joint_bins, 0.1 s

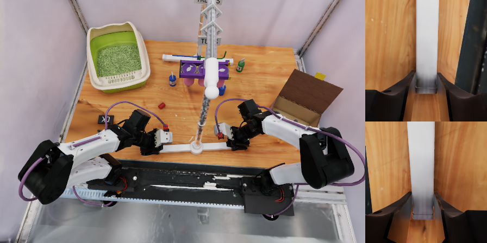R joints 23 78 33 -36 -28 -72, 169 -176 20, -7 49 -87, 99 12 -1, 29. L joints -34 59 16 -17 29 41, 131 140 24, 9 -66 -75, -99 -13 -1, 31. Camera -193 27 921, 46 2 -89, 6 -100 1

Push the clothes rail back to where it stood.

129 129 128 128 128 128 37 129 127 128 127 128 128 37
